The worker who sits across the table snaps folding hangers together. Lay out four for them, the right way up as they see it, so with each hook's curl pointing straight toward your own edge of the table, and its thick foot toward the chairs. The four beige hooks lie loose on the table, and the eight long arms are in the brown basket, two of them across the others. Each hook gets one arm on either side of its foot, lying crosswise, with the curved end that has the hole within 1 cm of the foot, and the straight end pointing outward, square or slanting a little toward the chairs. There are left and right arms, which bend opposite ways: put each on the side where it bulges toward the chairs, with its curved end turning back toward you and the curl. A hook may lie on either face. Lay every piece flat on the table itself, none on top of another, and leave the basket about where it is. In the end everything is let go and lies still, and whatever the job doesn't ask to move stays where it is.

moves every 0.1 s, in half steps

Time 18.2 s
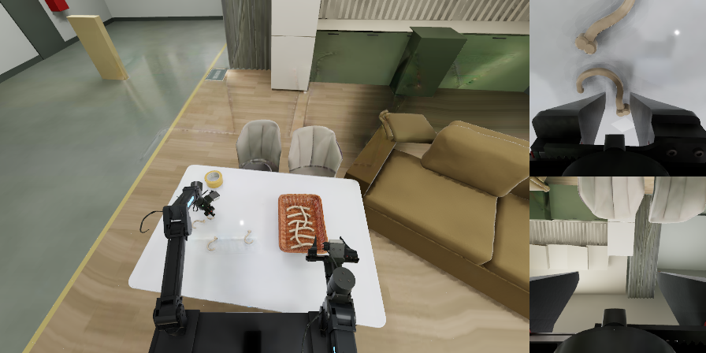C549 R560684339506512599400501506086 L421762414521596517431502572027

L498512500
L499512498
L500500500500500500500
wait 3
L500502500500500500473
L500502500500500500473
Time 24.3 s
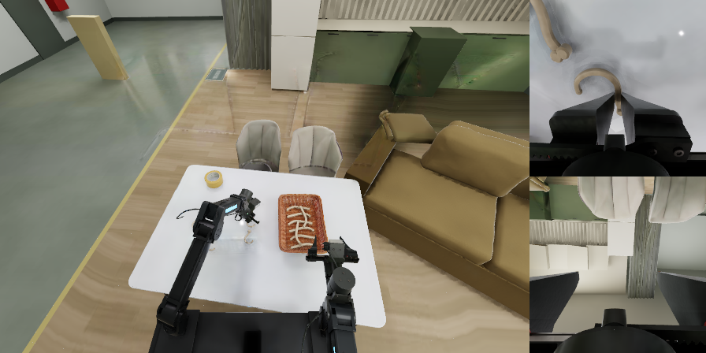C549 R560684339506512599400501506086 L478762402517597519425500566007

L499502496
L499502496
L501502496
hold
hold
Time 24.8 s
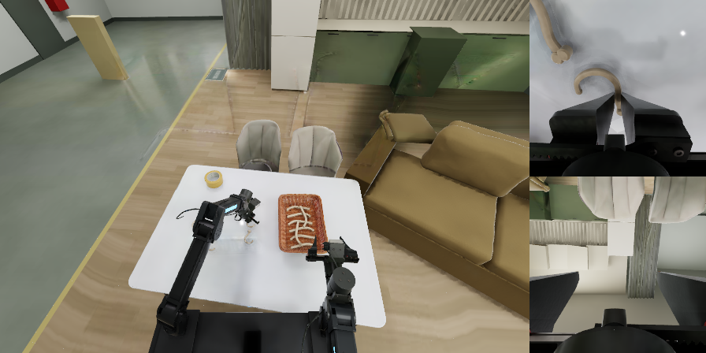C549 R560684339506512599400501506086 L478762402518597518425501567007

hold
hold
L500502500500500500516
L500502500500500500516
L500500500500500500512
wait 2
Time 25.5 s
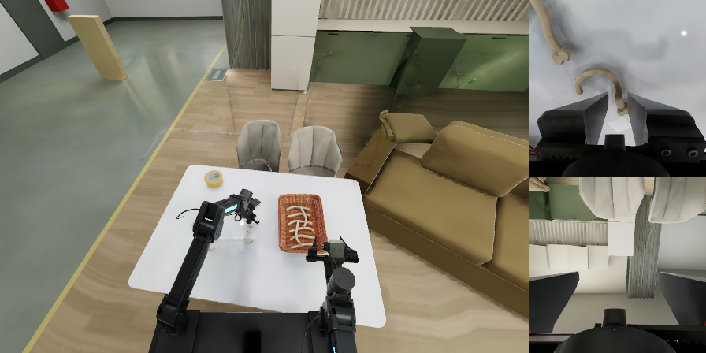C549 R560684339506512599400501506086 L478762401518597518425502567021

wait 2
L491478502501504502500
L485456500501508504500
L461452500500520506500
L437458503502530509500
L443478498500526508500
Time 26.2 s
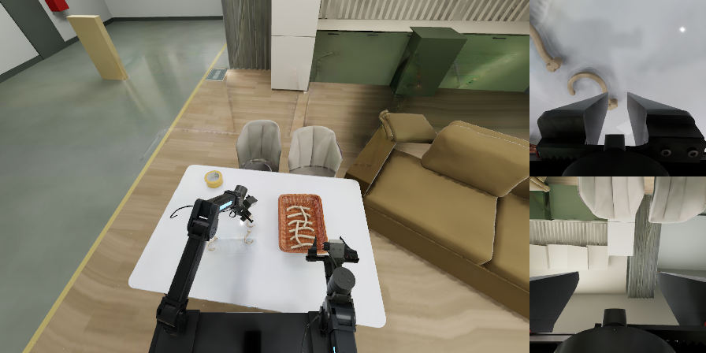C549 R560684339506512599400501506086 L469755402516597516434498575021

L442488494498528510500
L440488493500534510500
L450488496500528508500
L441488498500528508500
L435490498498532508500
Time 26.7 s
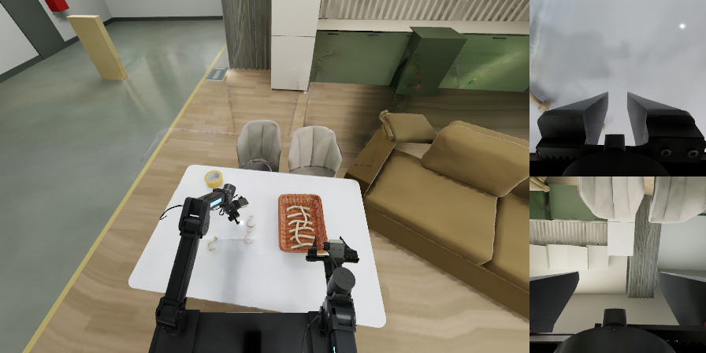C549 R560684339506512599400501506086 L455754401512599512451495587021

L447490497498528508500
L445492497498530508500
L435492496498532508500
L450492496499528506500
L443492496496528507500
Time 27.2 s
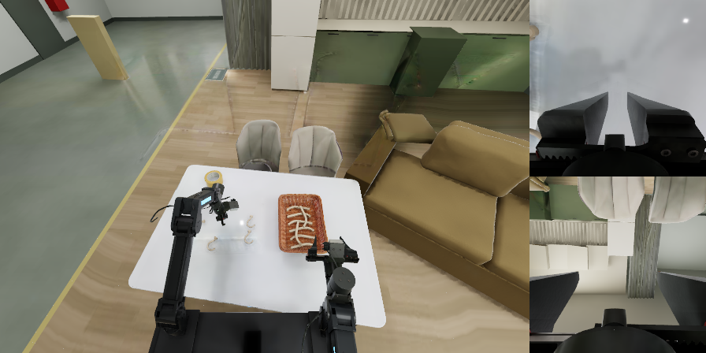C549 R560684339506512599400501506086 L441754400508599508471494596021

L433490498496534507500
L448492495497530505500
L443502490495530505500
L435502490492532506500
L449502489493528504500
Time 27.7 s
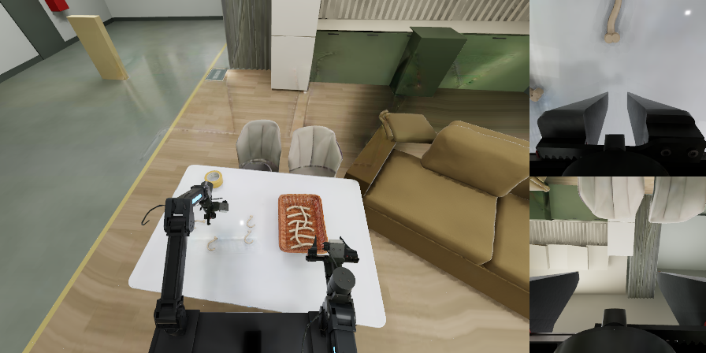C549 R560684339506512599400501506086 L427753401505600505494495600021

L447502489493528504500
L447504489493528504500
L451504490493528504500
L472502489495518503500
L478504490496516501500
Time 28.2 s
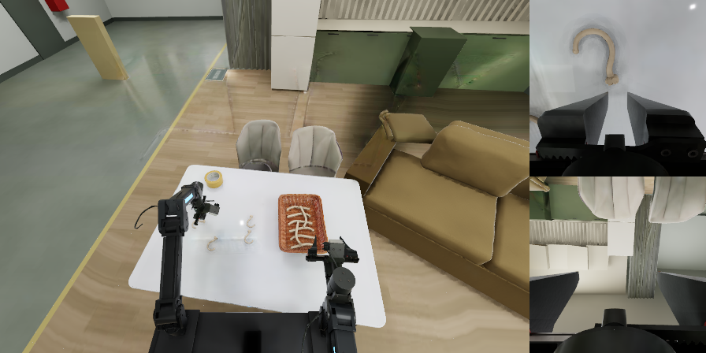C549 R560684339506512599400501506086 L415754400501600502511498599021

L477506492494514500500
L479508493494514500500
L483508487494512500500
L484506488496510501500
L487504493496510501500
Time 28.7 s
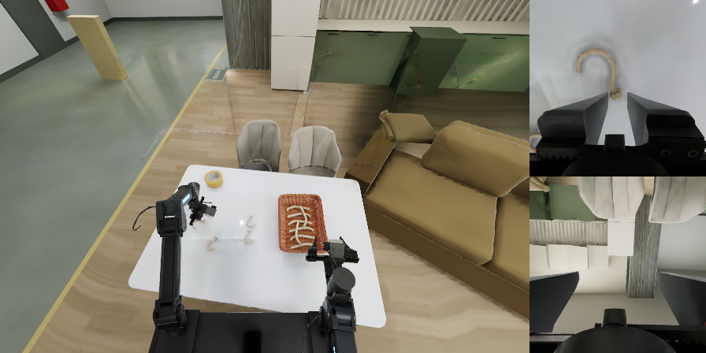C549 R560684339506512599400501506086 L411755400500600501521500598021

L489506493496508501500
L490506491494508499500
L492504490494508499500
L496502491496504499500
L500500492
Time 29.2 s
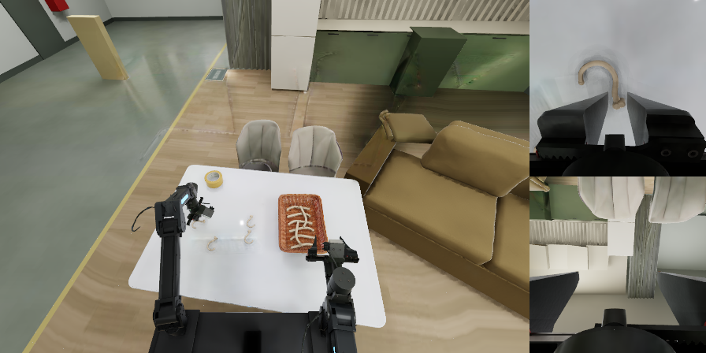C549 R560684339506512599400501506086 L408756400499600499525501597021

L502500492
L503500495
L503500495
L503498495
L503498495
L503498497
L502498499
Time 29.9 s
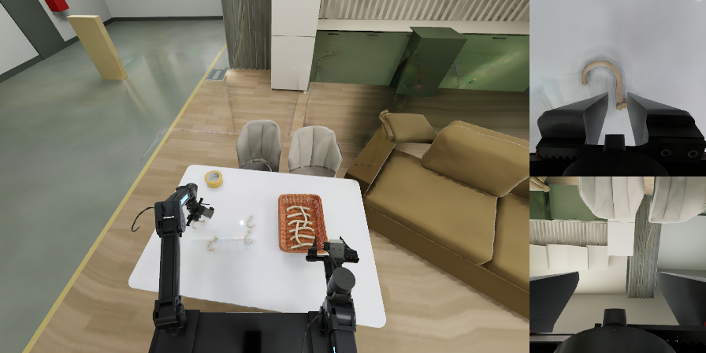C549 R560684339506512599400501506086 L408757399499600498525502597021

hold
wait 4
L501504502500500500507
L501510502500502500507
L502518500
L501526496
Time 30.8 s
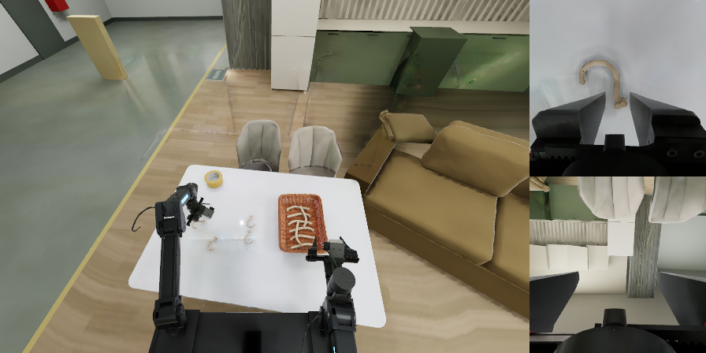C549 R560684339506512599400501506086 L408757399500600498526502597027

L500526498
L500524500
L500524500
L500524500
L500518500
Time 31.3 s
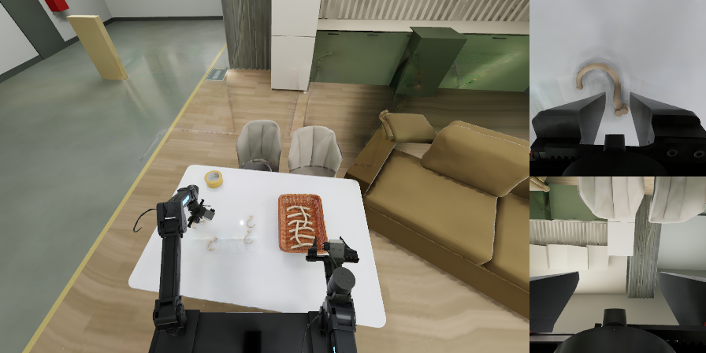C549 R560684339506512599400501506086 L408761399500600498526502597027

L500512500
L500508500
L500508500
L500506498
hold
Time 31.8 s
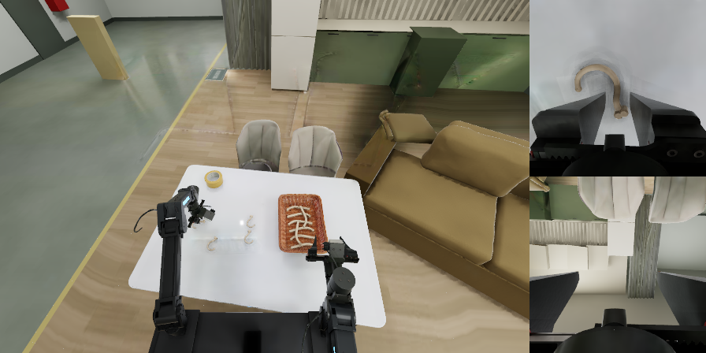C549 R560684339506512599400501506086 L408762399500600498526502597027

hold
hold
hold
L500500500500500498473
L500500500500500498473
L500500500500500500485
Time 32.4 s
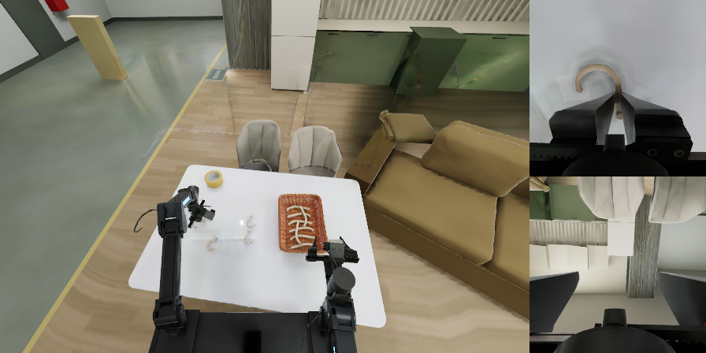C549 R560684339506512599400501506086 L409762399500600498526501597007

L498500500500500500494
L498500500500500500494
L498500500500500500494
L507476496500496500494
L515452491500490500494
L535450482502478500494
L556462473502470500494
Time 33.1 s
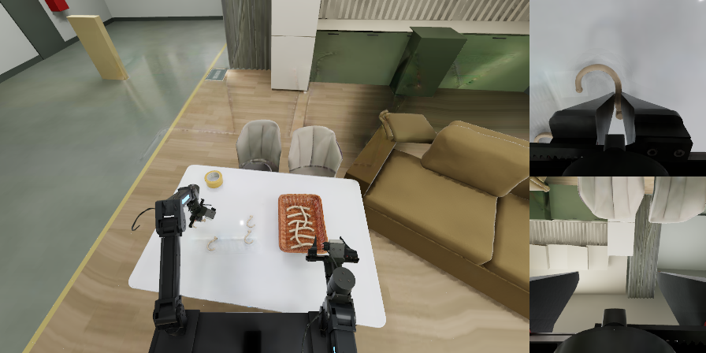C549 R560684339506512599400501506086 L412756395500600498519502598007

L559482469502470500494
L559486471502468500494
L559486471504464501494
L552488474504466501494
L556490475504466501494
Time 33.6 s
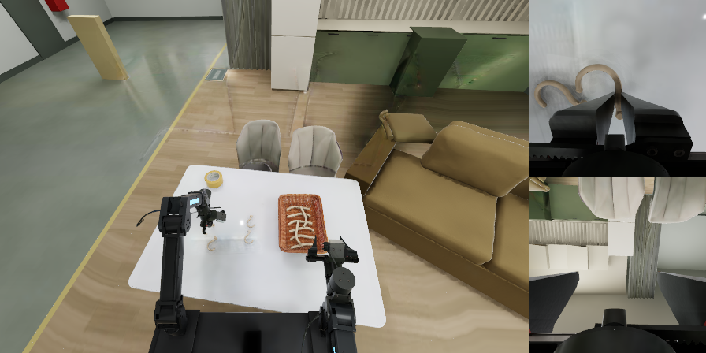C549 R560684339506512599400501506086 L427754386500600497496503600007

L559492471504466501494
L556492473504468501494
L556492473504466501494
L559492471504464501494
L554492474504466501494
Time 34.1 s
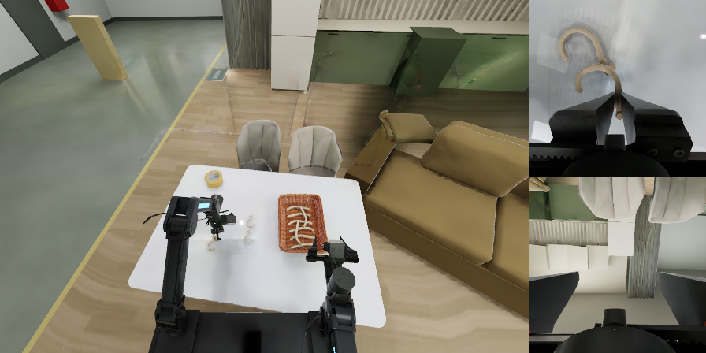C549 R560684339506512599400501506086 L441754377500600496473504596007

L558492475504466501494
L561492472506464501494
L556492475504466501494
L558494473504466501494
L559494471504464501494
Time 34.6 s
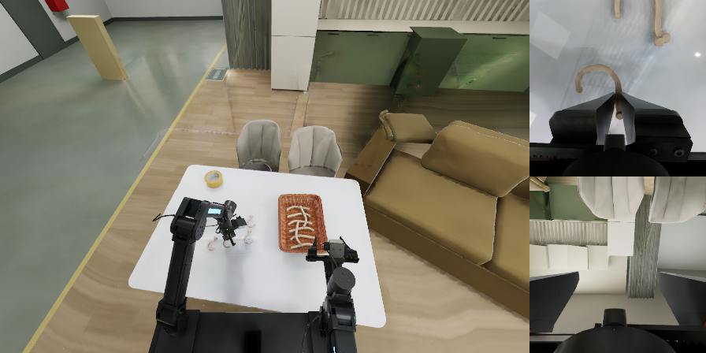C549 R560684339506512599400501506086 L454754368500600496451503587007

L554494474504466501494
L558494475506466501494
L556496475506464501494
L553496476504468501494
L533496490504478499494
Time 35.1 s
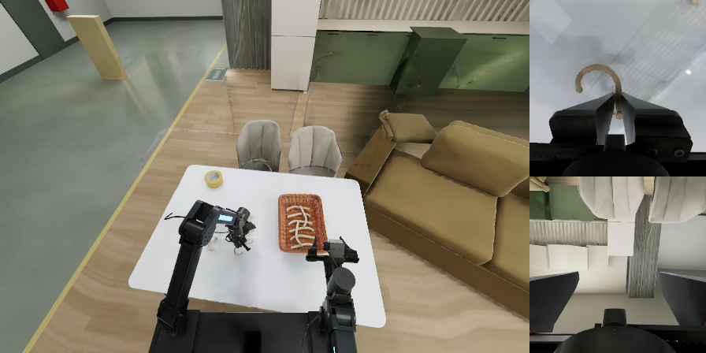C549 R560684339506512599400501506086 L467754360499600496433502574007

L526498494504480499494
L524502494504480499494
L526504494504482501494
L524504494504486501494
L517504496504488501494
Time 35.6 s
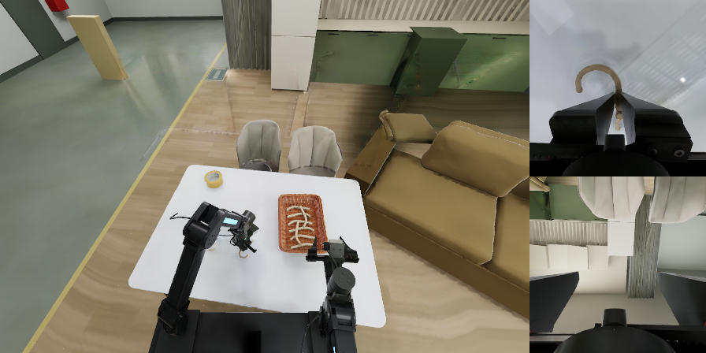C549 R560684339506512599400501506086 L472755357500600496425502566007

L513502499504490501494
L513504499504490501494
L513504499504490501494
L513504499504490501494
L508502502504494501494
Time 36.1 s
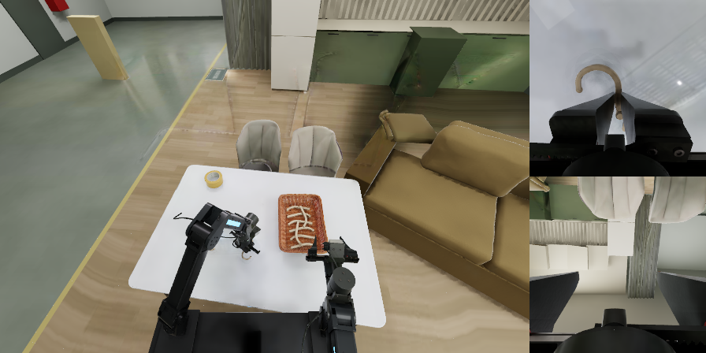C549 R560684339506512599400501506086 L475757355500600497421502561007

L503500505
L500498506
L500498506
L500498506
L501498504
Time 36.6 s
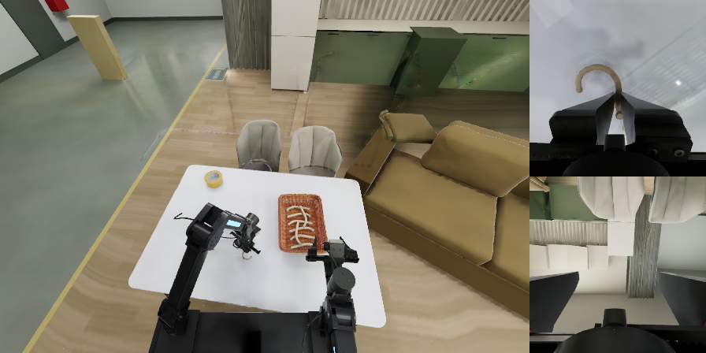C549 R560684339506512599400501506086 L475757355500600497420501561007

hold
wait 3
L500504502
L500510502
L501516504
L500520502
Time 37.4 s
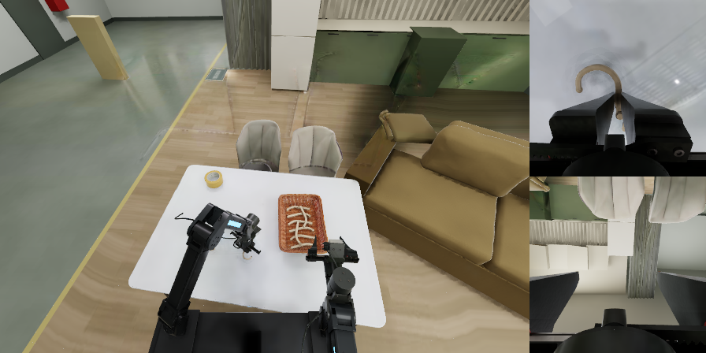C549 R560684339506512599400501506086 L475758356499600498420501560007

L500520502500502500494
L500518502
L499518504
L500512502
L498508501
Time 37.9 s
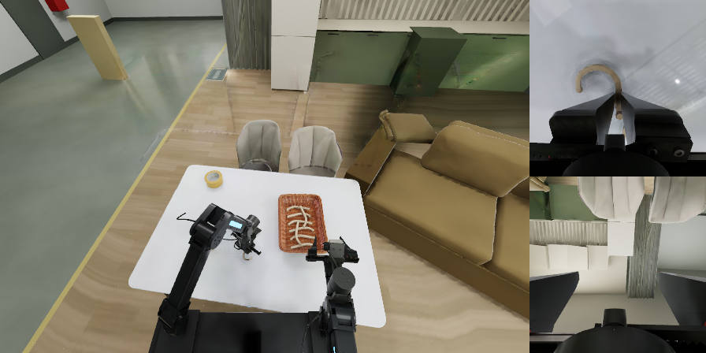C549 R560684339506512599400501506086 L476761356500600499420501561007

L498504500
L498504500
L498504500
L498504500
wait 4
L500500500500502500516
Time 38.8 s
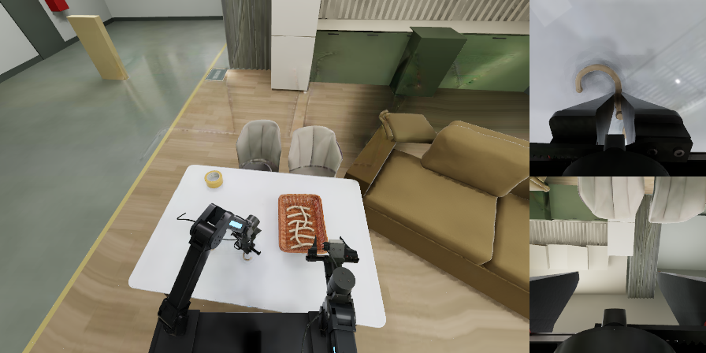C549 R560684339506512599400501506086 L475762356500600499421501561008

L500500500500502500516
L500500500500500500512
hold
hold
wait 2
L491476502500502500500
